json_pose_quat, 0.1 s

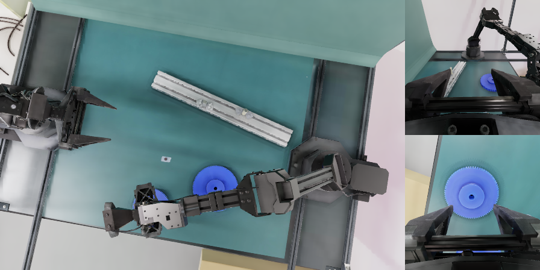R -217 60 73, -6 12 -99, 92 38 -1, 72. L 2 176 308, 2 -100 -3, -100 -2 1, 73. Camera -68 -87 1115, 10 2 -99, 18 -98 0
{"right": {"position": [-0.217, 0.060, 0.073], "rotation": [0.057, -0.554, -0.830, -0.034], "gripper": 0.072}, "left": {"position": [0.002, 0.176, 0.308], "rotation": [0.489, 0.516, -0.500, 0.494], "gripper": 0.073}}

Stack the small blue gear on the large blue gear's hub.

{"right": {"position": [-0.220, 0.065, 0.074], "rotation": [0.067, -0.553, -0.829, -0.041], "gripper": 0.074}, "left": {"rotation": [0.490, 0.517, -0.499, 0.494]}}
